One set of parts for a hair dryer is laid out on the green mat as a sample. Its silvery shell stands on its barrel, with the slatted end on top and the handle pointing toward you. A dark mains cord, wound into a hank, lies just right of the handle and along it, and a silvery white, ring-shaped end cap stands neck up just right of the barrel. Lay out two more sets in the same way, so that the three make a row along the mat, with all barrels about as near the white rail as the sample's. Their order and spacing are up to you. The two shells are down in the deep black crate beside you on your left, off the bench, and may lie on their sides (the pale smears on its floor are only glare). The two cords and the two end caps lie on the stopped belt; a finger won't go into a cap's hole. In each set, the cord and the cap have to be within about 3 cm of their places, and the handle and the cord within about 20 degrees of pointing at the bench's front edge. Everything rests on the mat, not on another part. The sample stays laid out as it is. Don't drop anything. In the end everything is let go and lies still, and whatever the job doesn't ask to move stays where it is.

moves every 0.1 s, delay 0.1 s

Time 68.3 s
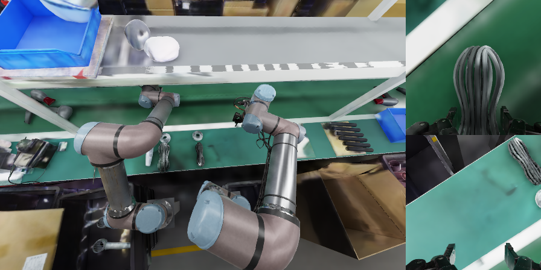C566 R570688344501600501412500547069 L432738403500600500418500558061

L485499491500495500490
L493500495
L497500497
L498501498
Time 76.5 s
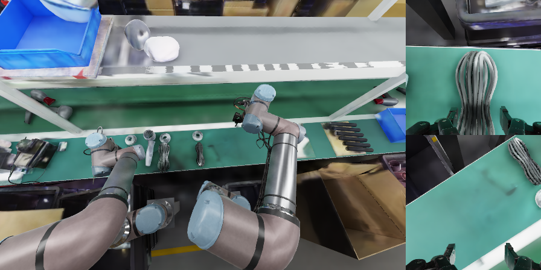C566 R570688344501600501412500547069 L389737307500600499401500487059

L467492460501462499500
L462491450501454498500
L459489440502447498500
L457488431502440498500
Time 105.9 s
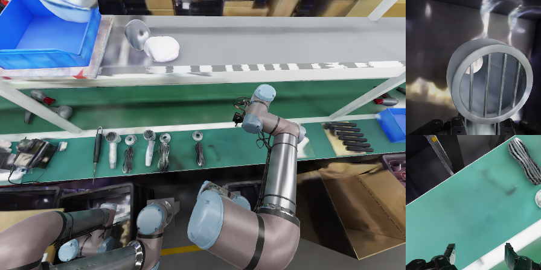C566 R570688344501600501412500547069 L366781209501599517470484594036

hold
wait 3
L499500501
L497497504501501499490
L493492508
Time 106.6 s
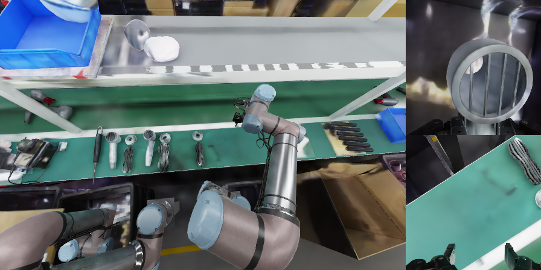C566 R570688344501600501412500547069 L366781209501599517470484594036

L488485513501502498490
L484477519500502497490
L481469524500502496490
L480460529500503495490
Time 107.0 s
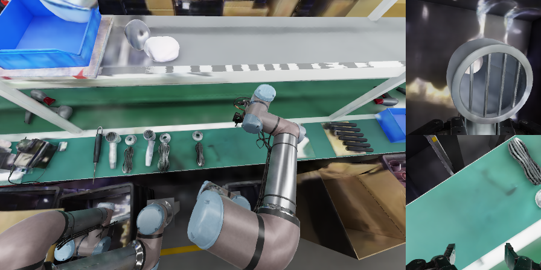C566 R570688344501600501412500547069 L363778211502598518470484594036

L479451534499503494490
L481442538499504494490
L484433542499504493490
L489425544499504493490
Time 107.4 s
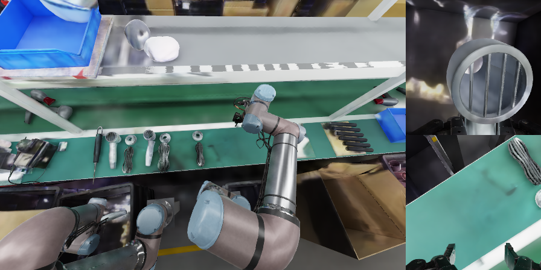C566 R570688344501600501412500547069 L359767219508598517472486595036

L496418546498504493490
L504411546498504493490
L512407544498504493490
L521403541497504493490
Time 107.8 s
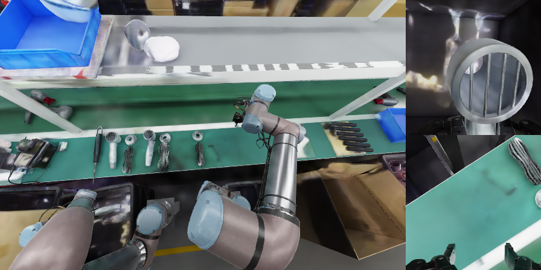C566 R570688344501600501412500547069 L357749229514598515474489596036

L529402537497504493490
L536403532497504493490
L543406527497504493490
L547410521496504494490
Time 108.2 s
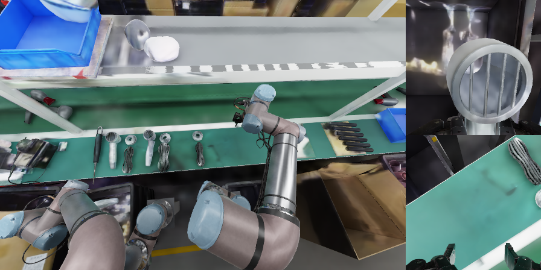C566 R570688344501600501412500547069 L363725238520597512477493597036

L550417515496504494490
L550425510496504495490
L547434505497503496490
L542444501497503496490
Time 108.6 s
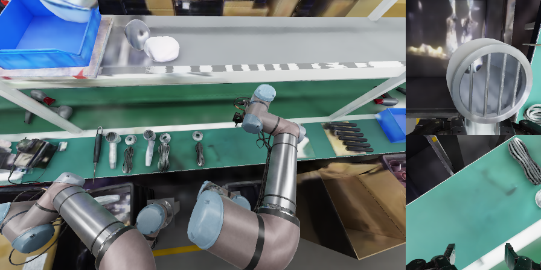C566 R570688344501600501412500547069 L373707242525596509479496598036

L535456499498502497490
L526468499
L517480499
L510488500
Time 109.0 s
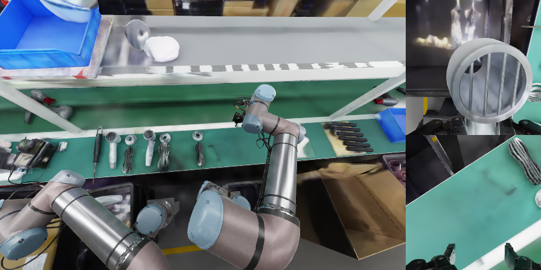C566 R570688344501600501412500547069 L383694242528596506481499598036

L505494501
L503497501
L501499501
hold
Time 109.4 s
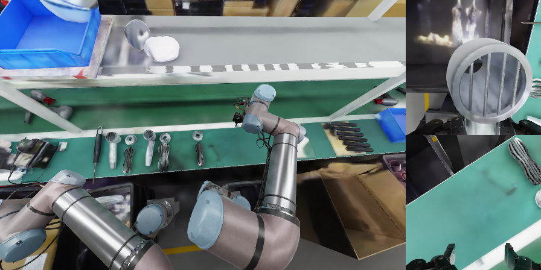C566 R570688344501600501412500547069 L385692242529596506482500598036

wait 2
L500500503500501500490
L499501512501505501490
L498503525501510501490
L498506542502516502490
L500509560503523503490
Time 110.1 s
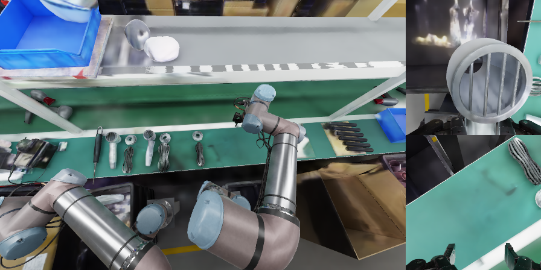C566 R570688344501600501412500547069 L385692245528596505485499599036

L505511578504529504490
L514513594505535504490
L526515608506541504490
L542517618507545504490
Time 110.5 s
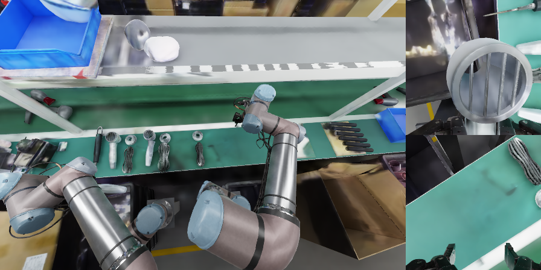C566 R570688344501600501412500547069 L385694262526596502508496600036

L537514593506536503490
L551515596506538503490
L566516597507540502490
L586518604508545502490
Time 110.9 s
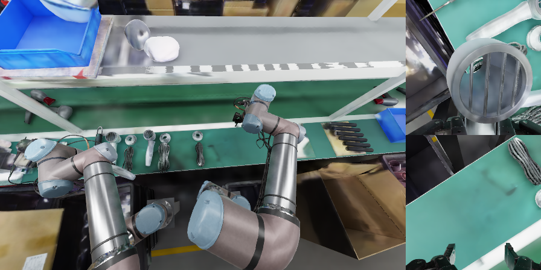C566 R570688344501600501412500547069 L395697287523597499540491591036

L574515582506537501490
L589515580507539501490
L602516574507540500490
L583513556506532500490
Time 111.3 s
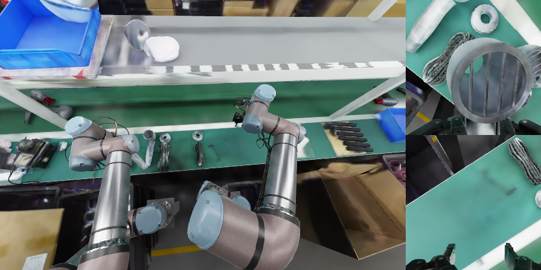C566 R570688344501600501412500547069 L414701310521598497568487572036

L598514553506535500490
L607515546507536499490
L619516541507539499490
L596513529505531499490
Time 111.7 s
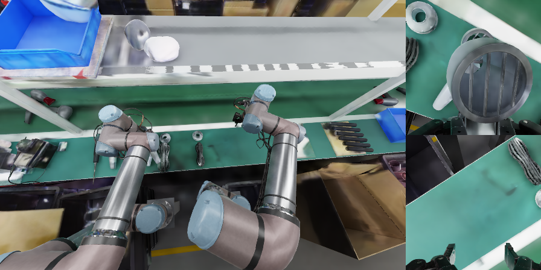C566 R570688344501600501412500547069 L437704323521598497586483548036

L597512522505530499490
L593512514505528499490
L589511509504526499490
L580510505504523499490
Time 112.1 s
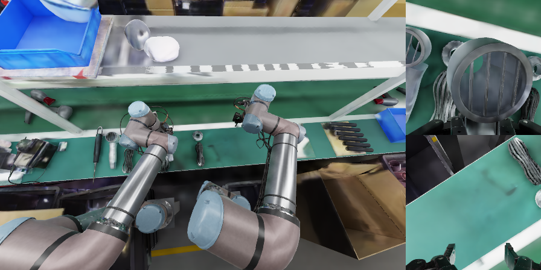C566 R570688344501600501412500547069 L461706330521598496595481523036

L561508501503518499490
L540506500502512499490
L523504499501507499490
L511503499500503500490
